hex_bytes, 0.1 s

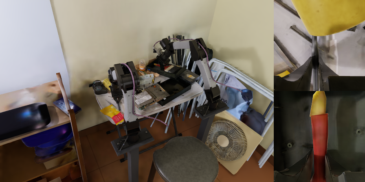R 209 890 1397, -36 88 32, 68 1 73, 18. L -129 914 1011, -8 94 33, 96 -1 27, 10. Camera 930, 0 63 77, 100 0 0

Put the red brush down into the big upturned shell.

82D8057D67F98167FCFFF81C7FE7E2803813801FFF
